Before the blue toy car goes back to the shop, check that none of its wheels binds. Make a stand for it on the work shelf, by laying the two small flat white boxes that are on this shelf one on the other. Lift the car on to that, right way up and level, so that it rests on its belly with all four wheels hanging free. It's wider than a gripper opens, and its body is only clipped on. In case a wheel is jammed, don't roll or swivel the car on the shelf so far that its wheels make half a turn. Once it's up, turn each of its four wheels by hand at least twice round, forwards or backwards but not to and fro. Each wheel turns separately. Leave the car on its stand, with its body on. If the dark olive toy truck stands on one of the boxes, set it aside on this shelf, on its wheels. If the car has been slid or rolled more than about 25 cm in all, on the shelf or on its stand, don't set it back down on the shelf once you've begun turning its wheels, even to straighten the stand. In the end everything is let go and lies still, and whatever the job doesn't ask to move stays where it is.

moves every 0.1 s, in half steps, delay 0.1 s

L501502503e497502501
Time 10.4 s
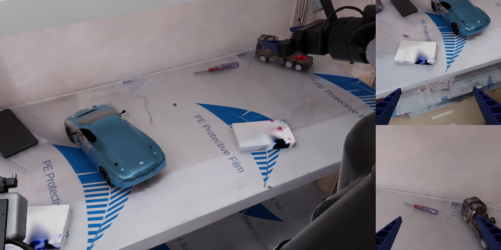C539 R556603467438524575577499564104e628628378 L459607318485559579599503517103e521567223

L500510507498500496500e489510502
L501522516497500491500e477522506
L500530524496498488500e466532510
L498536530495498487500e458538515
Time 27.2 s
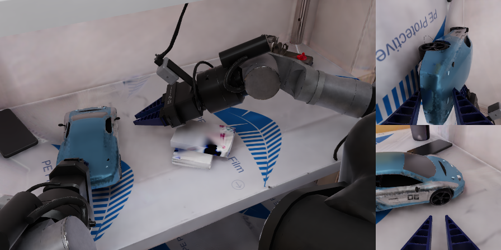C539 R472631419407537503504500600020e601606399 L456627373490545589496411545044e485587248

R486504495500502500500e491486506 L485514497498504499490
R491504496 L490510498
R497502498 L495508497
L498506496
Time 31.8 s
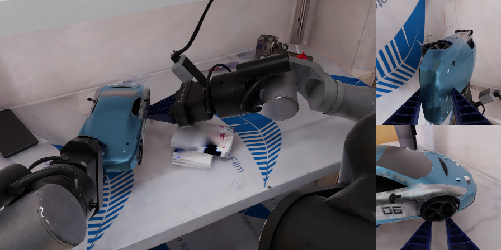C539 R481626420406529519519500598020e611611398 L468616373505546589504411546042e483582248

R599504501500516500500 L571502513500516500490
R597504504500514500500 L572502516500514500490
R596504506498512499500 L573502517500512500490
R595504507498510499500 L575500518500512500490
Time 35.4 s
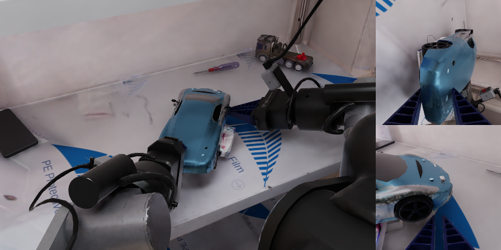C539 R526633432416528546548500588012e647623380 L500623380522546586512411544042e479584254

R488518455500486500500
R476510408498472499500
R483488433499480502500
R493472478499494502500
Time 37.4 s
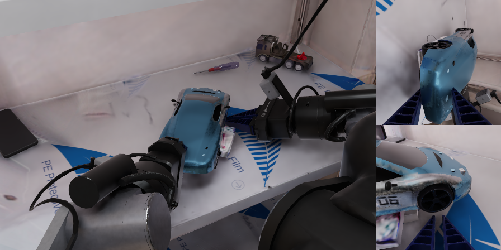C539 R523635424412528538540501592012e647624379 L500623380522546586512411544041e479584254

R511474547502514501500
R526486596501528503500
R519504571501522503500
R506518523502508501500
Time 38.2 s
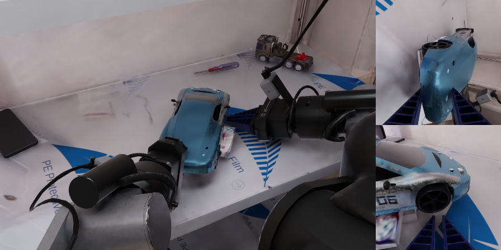C539 R523635424412528538540500592012e647624379 L500623380522546586512411544041e479584254

R513476548500514500500
R524486595500528500500
R518506573502520501500
R505518525501506503500
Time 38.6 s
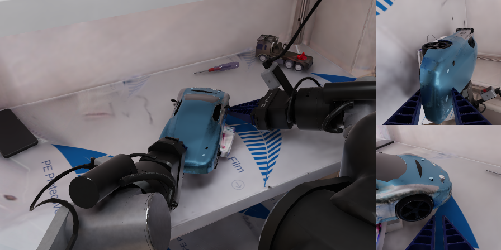C539 R526632432416528546548500588012e646624379 L500623380522546586512411544041e479584254

R489520456500486500500
R476508405500472500500
R482486431500480500500
R495474479500494500500
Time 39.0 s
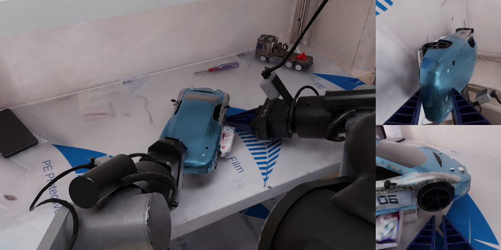C539 R523635424412528538540500592012e647624379 L500623380522546586512411544041e479584254

R511476547502514501500
R524486595501528503500
R531484546499512502500
R533476477500490500500
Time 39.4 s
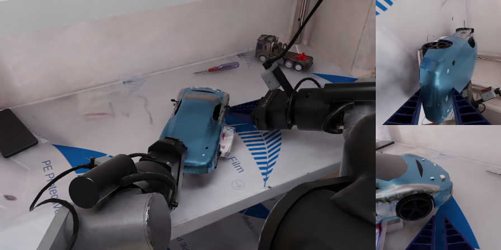C539 R526632431415528545547501588012e647624379 L500623380522546586512411544041e479584254

R528474425502480501500
R519470406502478501500
R498476391499478502500
R485482392500480500500
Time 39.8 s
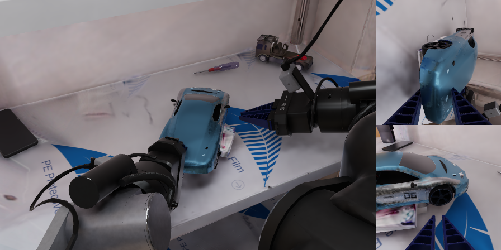C539 R531627417410528534536500593012e655621379 L500623380522546586512411544041e479584254

R475494388499474502500
R471498390499468502500
R467514400500462500500
R460522407502458501500
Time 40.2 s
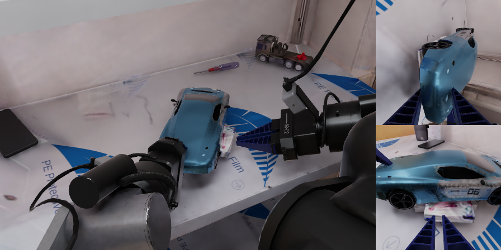C539 R525627395405528516516501599012e655621378 L500623380522546586512411544041e479584254

R470540448501474498500
R479544478500492500500
R490528493
R498510496
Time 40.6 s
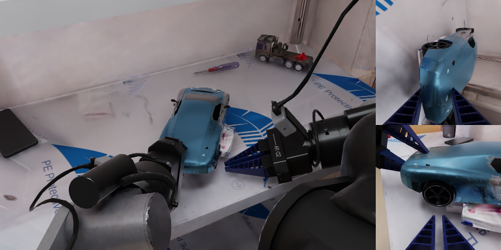C539 R520633385404527501501500600012e653619383 L500623380522546586512411544041e479584254

hold
hold
R479502505500510500500
R457506509500520500500
R469492506497514501500
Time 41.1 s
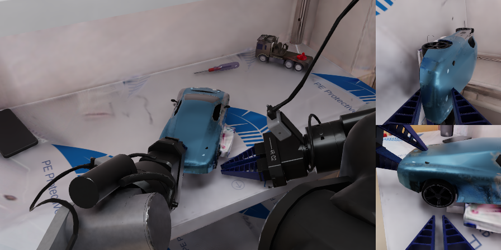C539 R517634385404527506506499600012e650622380 L500623380522546586512411544041e479584254

R492480502
R491480457500482500500
R481488411500464500500
R484500435502474504500
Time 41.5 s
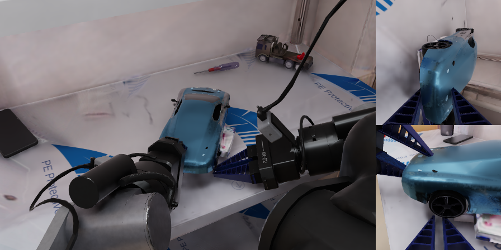C539 R514633380404528501502501600012e645625378 L500623380522546586512411544041e479584254

R494520484502492501500
R511522547499518497500
R519508591498536499500
R513486565499526502500
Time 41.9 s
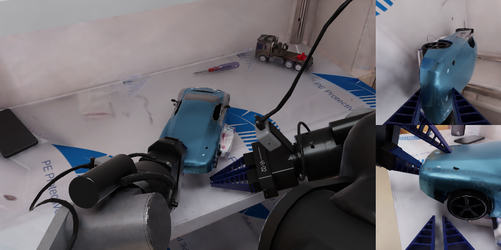C539 R513635381404528502502500600012e645624380 L500623380522546586512411544041e479584254

R505474521499508502500
R491478457501482503500
R481488411502464501500
R484500435501474503500
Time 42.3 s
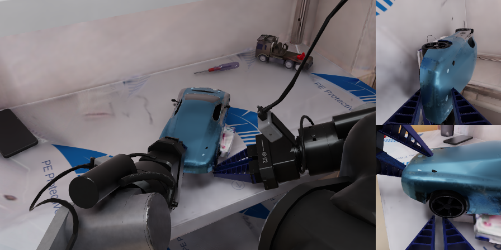C539 R514633380404528501501501600012e646625378 L500623380522546586512411544041e479584254

R495518482500492500500
R510522546499518497500
R518508590500536500500
R515488566499526502500
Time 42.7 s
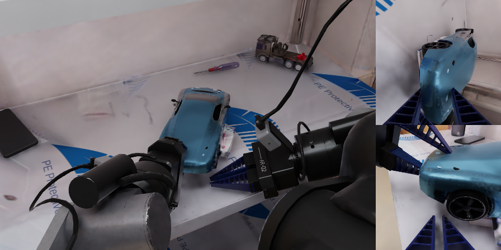C539 R513635381404528502502500600012e645625379 L500623380522546586512411544041e479584254

R506476519497508501500
R490476454499484502500
R479486410502464501500
R485500434501474503500
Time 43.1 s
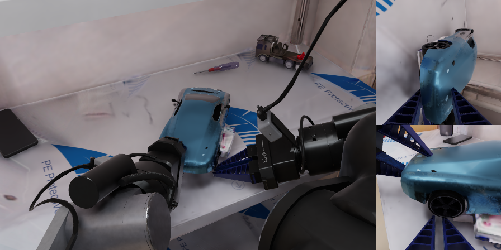C539 R514633380404528501502501600012e645626377 L500623380522546586512411544041e479584254

R496520485502492501500
R510522546501518498500
R518510593498536499500
R513488565497526501500
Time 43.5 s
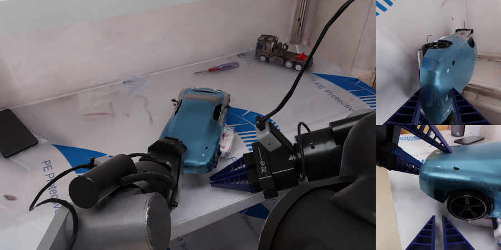C539 R513635381404528502502500600012e645625379 L500623380522546586512411544041e479584254

R505474521500508500500
R490476454501482503500
R481488411501464503500
R484500435501474503500
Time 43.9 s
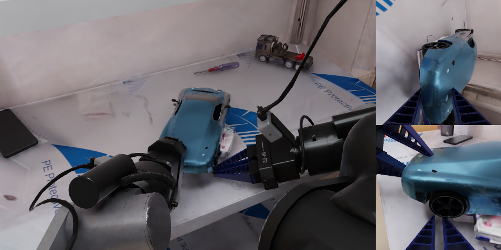C539 R513633380404528501501501600012e645626377 L500623380522546586512411544041e479584254

R494518484500494500500
R510520546499518497500
R519508591500536500500
R515488566499526502500
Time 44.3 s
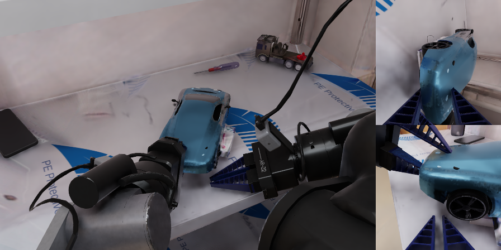C539 R513635381404528502503500600012e645625378 L500623380522546586512411544041e479584254

R506476519499508502500
R489476456500482500500
R479488410500464500500
R484500435502474504500
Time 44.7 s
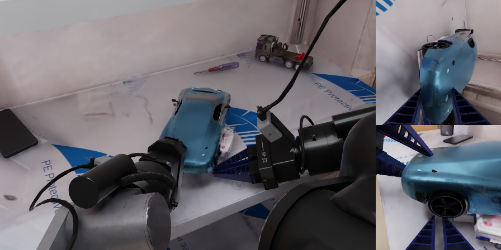C539 R513633380404529501502501600012e645626376 L500623380522546586512411544041e479584254

R495518482502492501500
R511522547499518497500
R519508591498536499500
R513488565499526502500
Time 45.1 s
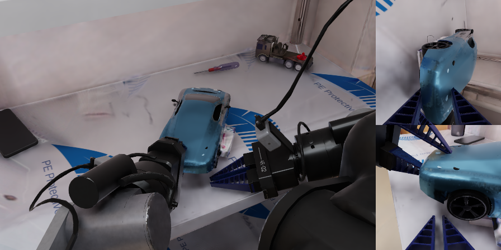C539 R513635381404528502502500600012e645625378 L500623380522546586512411544041e479584254

R504474519499508502500
R491478457499482502500
R481488411501464503500
R510478444502478504500e513486524 L500500500500500500540
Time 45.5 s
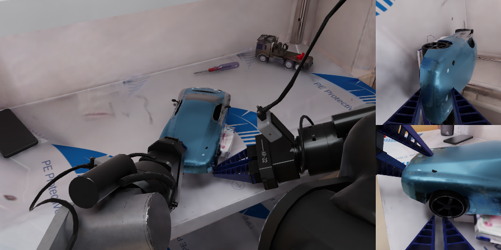C539 R513633380404528501501501600012e646626376 L500623380522546586512411544041e479584254

R546474497500500500500 L500500500500500500540
R555450533499512497500 L497498491500500500538
R546428546501516498500 L493498478500500500519
R523410555503518499528 L485496494508510498505
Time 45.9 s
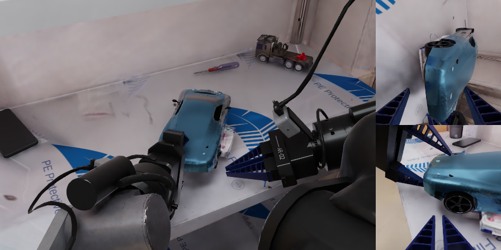C539 R521626379404529500501501600012e649623380 L500623378523546586512411544081e480585254

R505408559501518498528 L478496514516522494500
R475418571501518498517 L466494528518526491500
R457440580501520498500 L465492529518526491500
R439472582499520497500 L468492524516524494500
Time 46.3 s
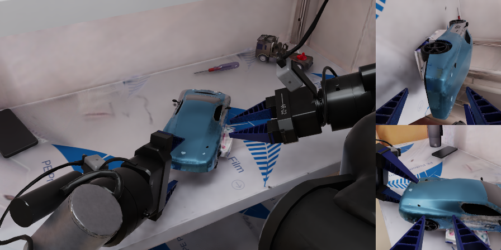C539 R520611392406532513514501599039e640622386 L498623380540537584516407533084e482594257

R428494579499518497500 L471494521512522494500
R442514559501514496500 L474494516509520494500
R460524540499510497500 L477494516509518494500
R480528518 L485496511505510496500
